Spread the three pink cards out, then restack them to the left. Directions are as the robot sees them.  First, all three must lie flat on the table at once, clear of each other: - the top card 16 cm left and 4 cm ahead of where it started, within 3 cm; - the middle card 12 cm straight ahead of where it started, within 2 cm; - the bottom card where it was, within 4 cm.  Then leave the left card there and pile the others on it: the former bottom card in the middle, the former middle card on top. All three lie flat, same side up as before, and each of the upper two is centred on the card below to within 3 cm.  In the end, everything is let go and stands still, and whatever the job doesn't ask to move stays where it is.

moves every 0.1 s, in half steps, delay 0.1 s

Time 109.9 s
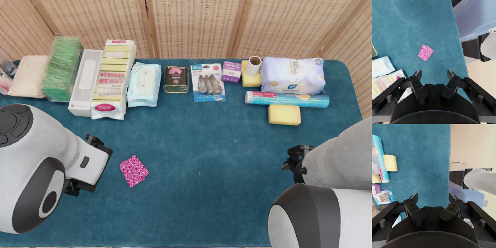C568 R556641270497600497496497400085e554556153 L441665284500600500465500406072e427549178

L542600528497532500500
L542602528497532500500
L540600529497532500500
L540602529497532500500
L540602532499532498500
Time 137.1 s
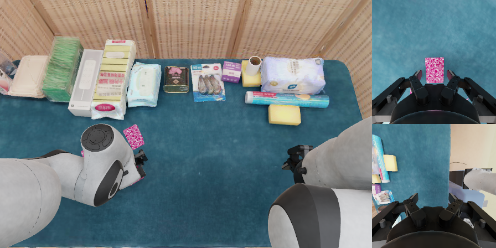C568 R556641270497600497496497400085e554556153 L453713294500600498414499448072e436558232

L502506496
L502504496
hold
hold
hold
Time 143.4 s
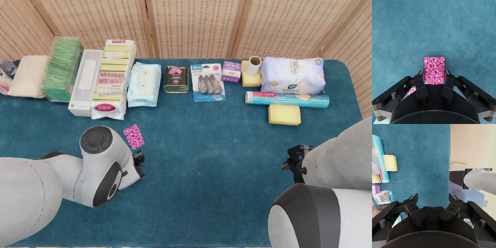C568 R556641270497600497496497400085e554556153 L450714295499600499415499447053e436558232

L417458526
L410472527
L411484528
L415494530
L421504533
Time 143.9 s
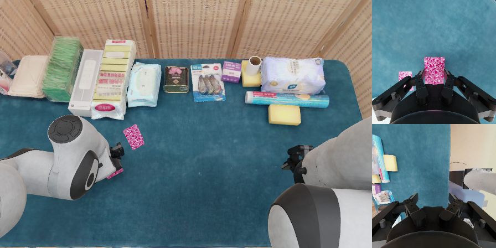C568 R556641270497600497496497400085e554556153 L434707299498600500415499447053e431556227

L432512534
L442518534
L453524532
L464526528
L474532525
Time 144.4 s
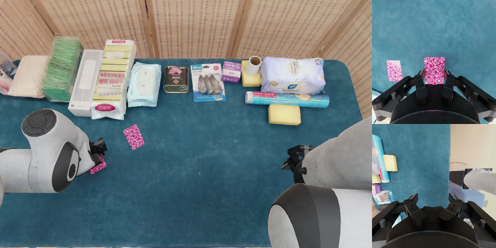C568 R556641270497600497496497400085e554556153 L421706302498600501415499447053e427556228

L481536524
L487538522
L488538523
L488536523
L488536523
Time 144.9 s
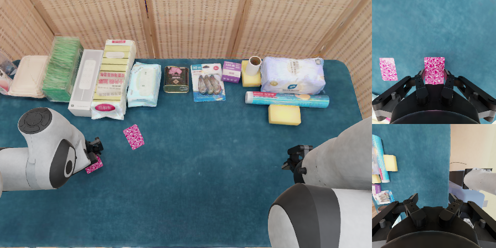C568 R556641270497600497496497400085e554556153 L418709303498600499415498447053e425558231

L488534523
L491530523
L495526522503498495490
L497524521505498496490
L497522521505498496490
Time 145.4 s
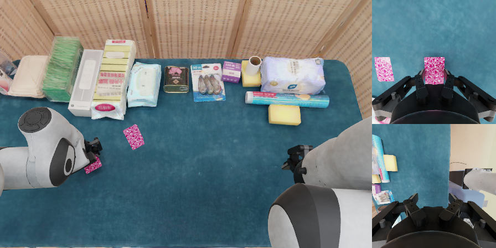C568 R556641270497600497496497400085e554556153 L416711303498600498415497448053e425559234

L500520521505498496490
L500520521505498496490
L500520521505498496490
L500520521505496496490
L500520521505496496490
L500520518
L500516516
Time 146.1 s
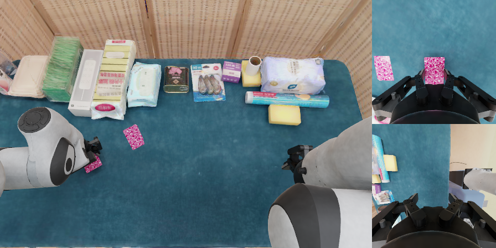C568 R556641270497600497496497400085e554556153 L416711304499600499415498447053e424559234

L502514514
L500512513
L500512513
L502512512
L502512512
L503512513
L503512513
L503512513
L503512513
L503512513
L502512512
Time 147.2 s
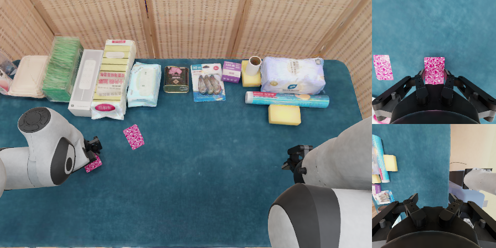C568 R556641270497600497496497400085e554556153 L416712305499600499415499447053e424560235

L502510509
L501506504
hold
hold
hold
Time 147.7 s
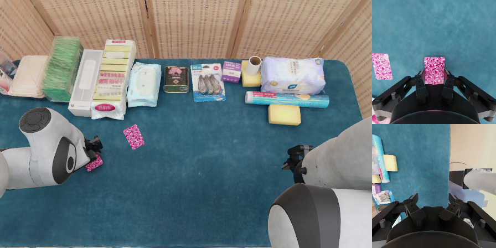C568 R556641270497600497496497400085e554556153 L416714306500600500416500446053e424561237

hold
hold
hold
hold
L500498500500500500519
L500498500500500500519
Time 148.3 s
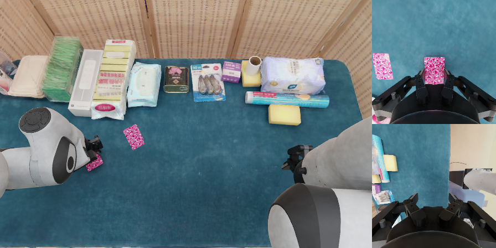C568 R556641270497600497496497400085e554556153 L416714306500600500416500446053e424561237

L500498500500500500519
L500498500500500500512
hold
hold
hold
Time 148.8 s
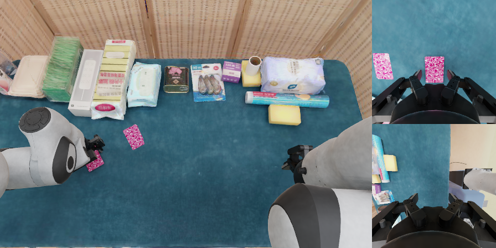C568 R556641270497600497496497400085e554556153 L416714306500600500416500446072e424561237

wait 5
L515482505
L527464514
L553458526500502500500
L573458533
L586464537
L592476537
L590486539494498502500
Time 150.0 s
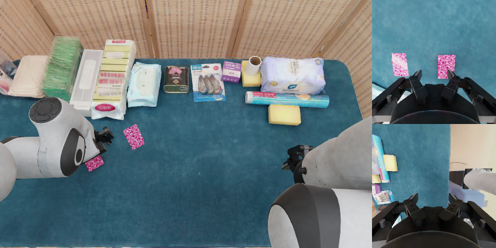C568 R556641270497600497496497400085e554556153 L426708312501600502414502449072e427560236

L588496538494498502500
L582508541494498502500
L572520539495496504500
L561526535495496504500
L549528530494498505500
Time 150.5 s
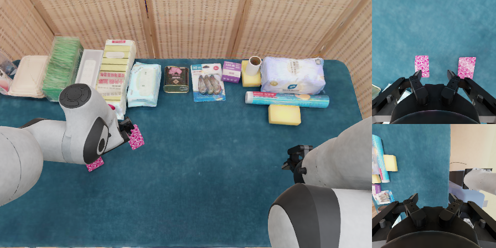C568 R556641270497600497496497400085e554556153 L443706320502600502414503449072e432561238

L535524523494498505500
L524524519494498505500
L517524514495498507500
L512524511495498507500
L511522509495498507500
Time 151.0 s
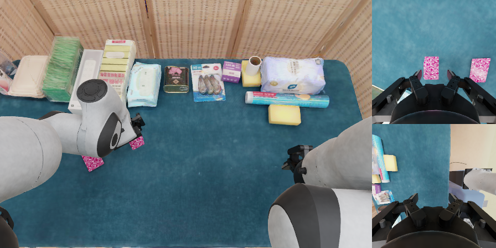C568 R556641270497600497496497400085e554556153 L450709324503600502414503449072e434565242

L511522509495498507500
L511520509497498505500
L509522508497498505500
L507518505498498507500
L503514503498498507500
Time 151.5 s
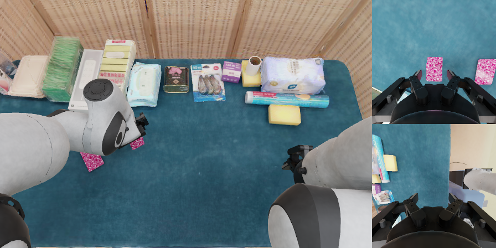C568 R556641270497600497496497400085e554556153 L452712325503600501414503449072e435567245

L500510503498498507500
L498508504498498507500
L497506503498498507500
L497508503498498507500
L496508501498498507500
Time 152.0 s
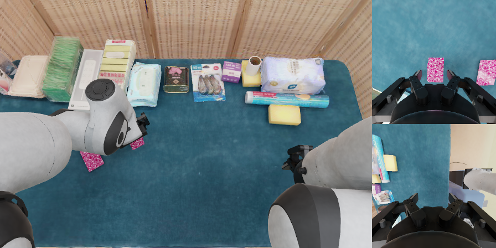C568 R556641270497600497496497400085e554556153 L453712325503600501414503448072e435568246

L496508501498498507500
L496508501498498507500
L496508501498500507500
L496508501498500507500
L497506500498498507500
L497506500497498505500
L494504500
L494504500
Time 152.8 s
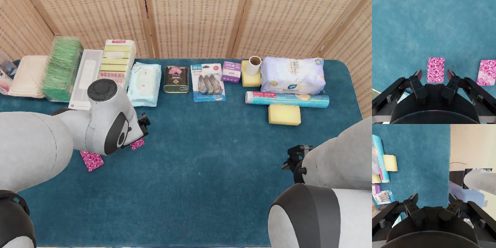C568 R556641270497600497496497400085e554556153 L453713325502600501414502449072e436568246

L494504500
L493510501
L492516499
L492522499
L490524501
L491522502
L491516505
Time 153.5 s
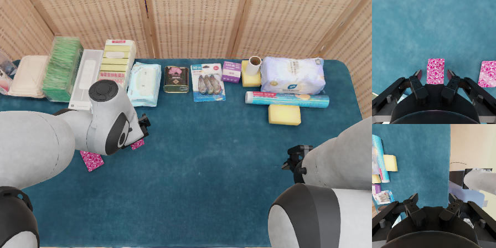C568 R556641270497600497496497400085e554556153 L453715325502600499414502449072e436569247

L492510506
L492508506
L491506505
L491506505
L491506505
L491504505
L491504505
L493506504
L491506502
L491506502
L491506502
L493506504
L488508505
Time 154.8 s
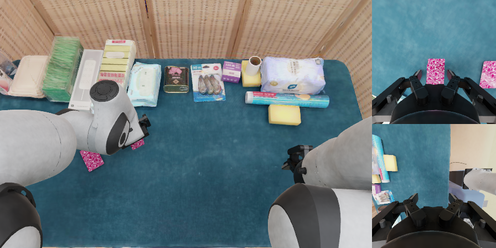C568 R556641270497600497496497400085e554556153 L453716325502600499414501448072e436570248

L490510506
L492508506
L494508505
L495506507
L497504505
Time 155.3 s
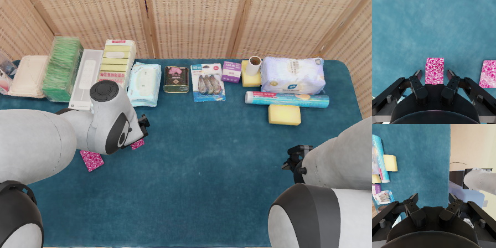C568 R556641270497600497496497400085e554556153 L452717325501600499414500448072e436570249

L497504505
L495504504
L495504504
L495504504
L495502504
L495502504
L497502503
L498502504
L500502503
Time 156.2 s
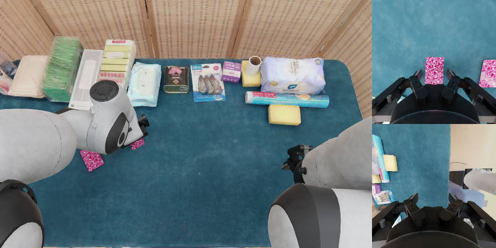C568 R556641270497600497496497400085e554556153 L452717326501600499414500448072e436570249

L500502503
hold
L498504501
L498504501
hold
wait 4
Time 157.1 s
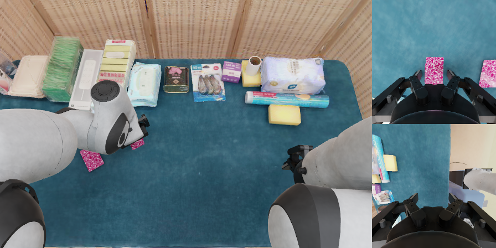C568 R556641270497600497496497400085e554556153 L452717326500600499415500448072e436571249

hold
hold
L501498502
L503496500
L503496500
L502496499
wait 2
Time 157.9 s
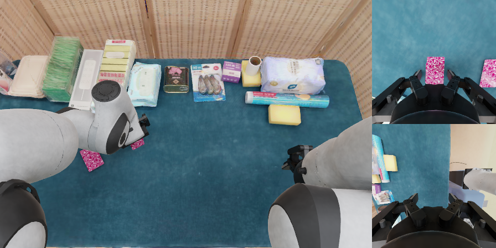C568 R556641270497600497496497400085e554556153 L452717326500600500415500448072e436571249

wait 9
L500494497
L502490496
L502490496
L502492496
L502494496
L502494493
L502494493
L502494493
L502494493
L502494493
L502496493
L501496492
L501498492
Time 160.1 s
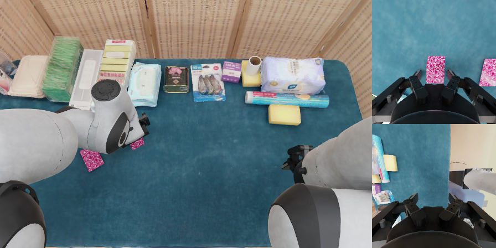C568 R556641270497600497496497400085e554556153 L452716327500600500415500448072e436570249

L499498493
L499500493
L499502493
L499504493
L499504493500498500473
L499504493500498500473
L499504493500500500477
L499502493500500500487
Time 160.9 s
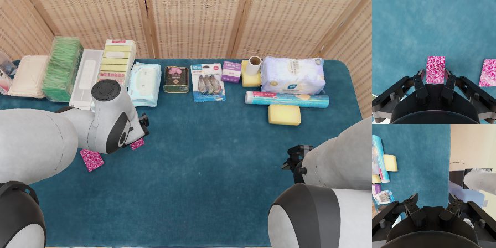C568 R556641270497600497496497400085e554556153 L452716327500600500415500448058e436570249

L499504493500500500493
L499504493500500500493
L500504494500500500493
L500504494
L500504494
L499504496
L499504496
L499504496
L499504496
L499504496
L499502496
L499502496
L499502496
L499502496
L499502496
L499502496
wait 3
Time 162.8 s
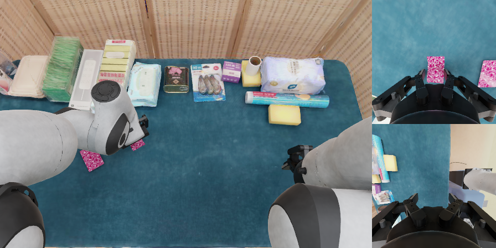C568 R556641270497600497496497400085e554556153 L452716326500600500415500448053e436570248

hold
L490486495500500500460
L481470490
L458460478
L436450471
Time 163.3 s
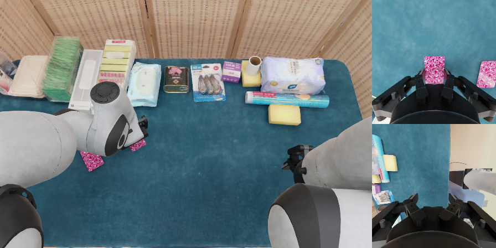C568 R556641270497600497496497400085e554556153 L451716324500600500415500447053e436569247

L433450470
L422456464500500500490
L421462459
L431470462
L428476461
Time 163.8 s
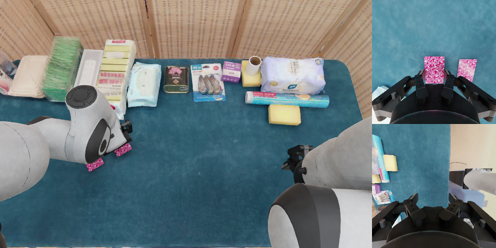C568 R556641270497600497496497400085e554556153 L439710318499600499416499445053e431563240

L425482461
L433484468
L436492471
L442496475
L450498482
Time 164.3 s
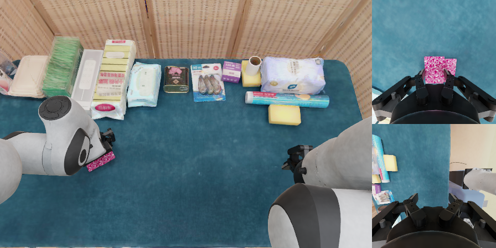C568 R556641270497600497496497400085e554556153 L426710309498600498416498445053e427560236

L457500487
L465498493
L475500498
L481502503
L484504506
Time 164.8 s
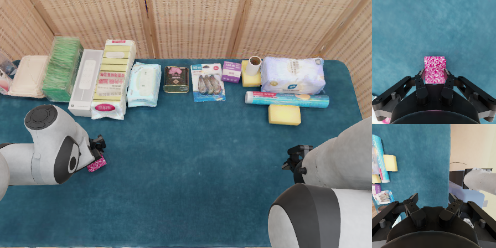C568 R556641270497600497496497400085e554556153 L419711305498600498416498445053e425560235

L485506507
L484510509
L484514509
L486512512
L489510515
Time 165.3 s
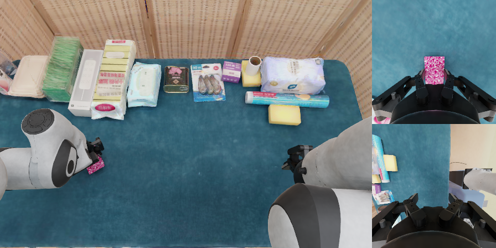C568 R556641270497600497496497400085e554556153 L417712303498600499416498446053e424560235

L490508516
L491506518
L493506516
L496504517
L499504517
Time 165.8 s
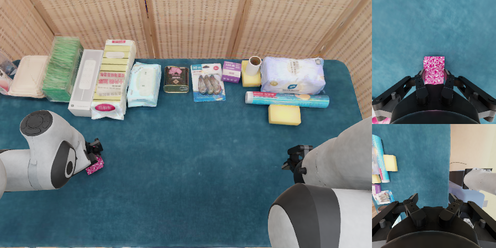C568 R556641270497600497496497400085e554556153 L416713303499600499416498446053e424560235

L497504515
L499504514
L499502514
L499502514
L499502514
L499502514
L499502514
L499502514
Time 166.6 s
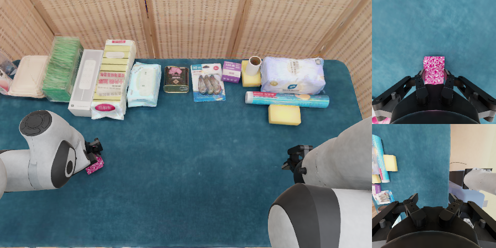C568 R556641270497600497496497400085e554556153 L416713304499600500416499446053e424560236

L501502510
L501502504
hold
hold
hold
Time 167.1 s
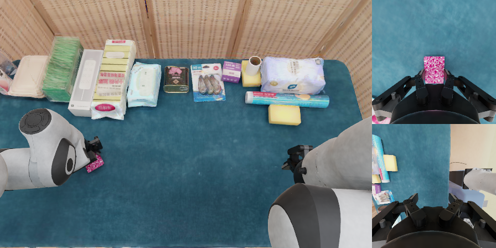C568 R556641270497600497496497400085e554556153 L416714305499600500416499446053e423561237

hold
L503500500499498498519
L503500500499498498519
L503500500499500498519
L503500500499500498512
hold
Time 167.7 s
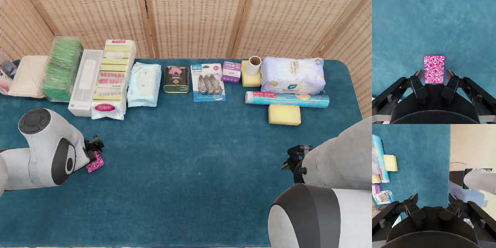C568 R556641270497600497496497400085e554556153 L416714305500600500416500446071e423561237

hold
hold
hold
hold
hold
hold
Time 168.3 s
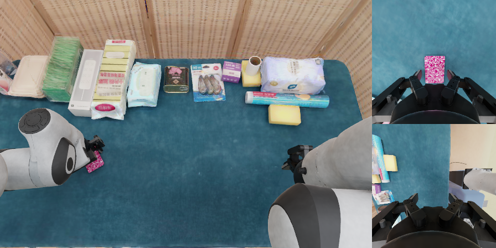C568 R556641270497600497496497400085e554556153 L416714305500600500416500446072e423561237

hold
L500474497498500501513
L500448497500500500513
L500410497500500500509
L500374497
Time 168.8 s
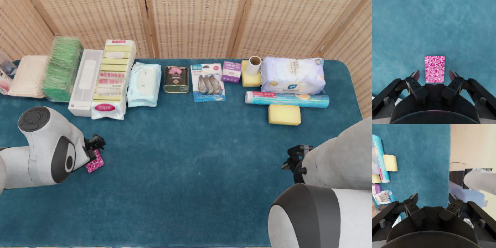C568 R556641270497600497496497400085e554556153 L416712306500600499416500446085e423560235

L499350493
L499340490
L500356484
L500376482
L500420482
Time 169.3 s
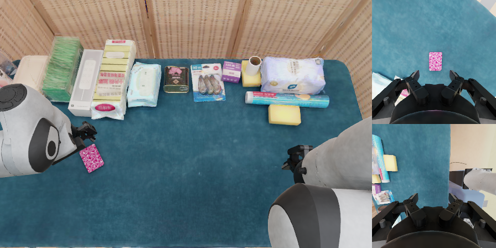C568 R556641270497600497496497400085e554556153 L416689307501600499416500446085e426552219

L501456483
L500482484
L500494484
L500498484
L501496486
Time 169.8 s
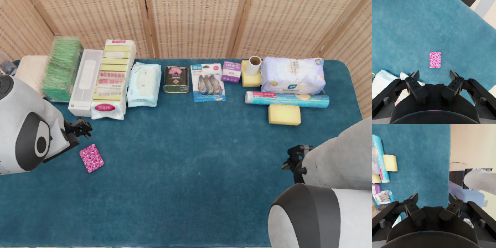C568 R556641270497600497496497400085e554556153 L416682307500600500416500446085e427550212

L500496487
L500496487
L500496487
L500496487
L500496487
L500496487
L500496487
L499496490
L499496493
L500496497
hold
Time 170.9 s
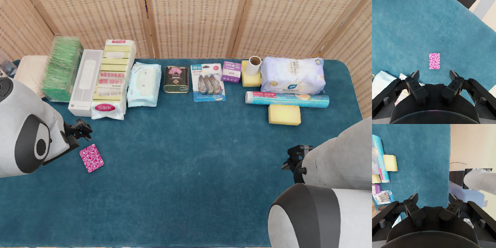C568 R556641270497600497496497400085e554556153 L416682305500600499416500446085e427550211

hold
hold
hold
hold
hold
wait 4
